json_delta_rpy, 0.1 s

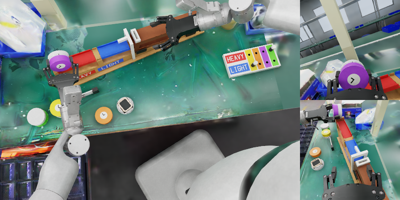R 504 -94 194, 39 82 -42, 90 -43 -1, 70. L 581 203 192, 96 -29 6, -26 -92 -31, 61. Camera 192 124 948, 19 -12 -97, -53 -85 0

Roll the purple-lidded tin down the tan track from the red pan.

{"right": {"grip": 1.00}, "left": {"position": {"x": -0.1, "y": -2.1, "z": -2.3}, "rotation": {"roll": -0.4, "pitch": -0.1, "yaw": 0.0}, "grip": 0.71}}
